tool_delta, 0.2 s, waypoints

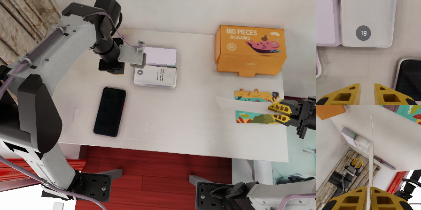R 322 556 139, -77 51 40, -7 55 -83, 2. L -119 618 296, 18 98 0, -7 1 -100, 13. Camera 698, 0 97 26, 100 0 0

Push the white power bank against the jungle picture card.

R498500500500500499499 L506503509496504500499
